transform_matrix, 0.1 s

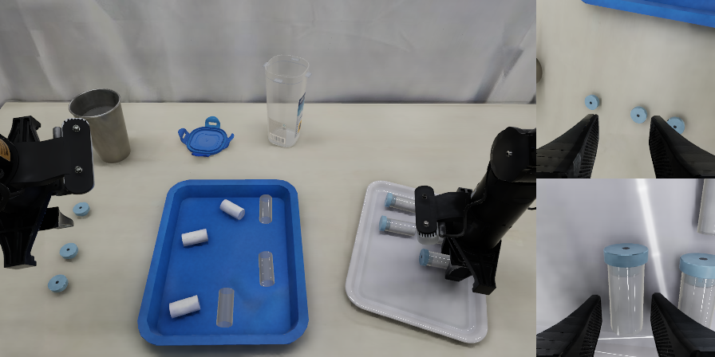R 306 -294 20, -1 2 -100, 98 -21 -2, 35. L 300 241 153, 40 0 -92, -90 -19 -40, 36. Camera 19 -16 506, 68 0 -73, 1 -100 1
right matrix: 0.212 0.977 -0.014 0.306 0.977 -0.212 0.019 -0.294 0.015 -0.018 -1.000 0.020; gripper: 0.035
left matrix: 0.172 -0.899 0.403 0.300 -0.982 -0.188 0.000 0.241 0.075 -0.395 -0.915 0.153; gripper: 0.036

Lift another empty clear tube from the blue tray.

right matrix: 0.212 0.977 -0.012 0.308 0.977 -0.211 0.019 -0.294 0.016 -0.016 -1.000 0.028; gripper: 0.036
left matrix: 0.172 -0.899 0.402 0.300 -0.982 -0.188 0.000 0.241 0.075 -0.395 -0.916 0.153
